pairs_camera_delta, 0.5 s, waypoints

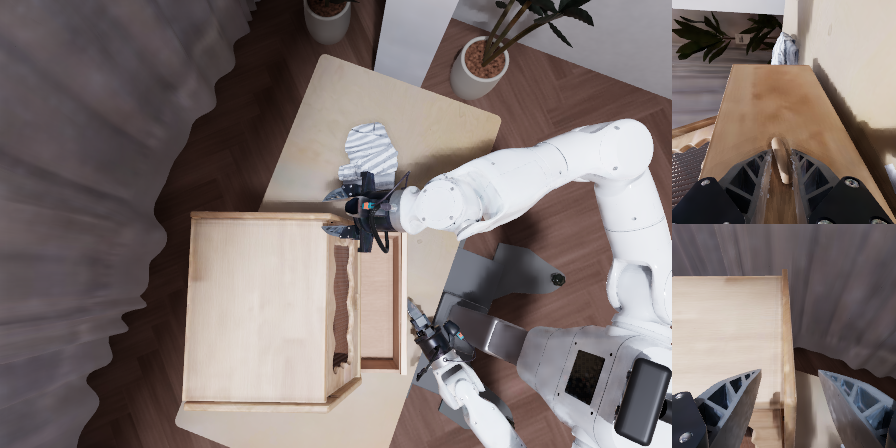R -11 -20 820, -79 5 62, 2 -99 11, 48. L 194 219 1144, -51 -82 25, 8 24 97, 14. Camera 1249, 0 -11 -99

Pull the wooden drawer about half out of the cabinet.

R: position x=+0 y=+0 z=+0 rotation rx=+0.0 ry=-0.1 rz=-0.1 grip=+2 | L: position x=+20 y=+1 z=-2 rotation rx=+0.1 ry=-0.3 rz=+0.0 grip=-14
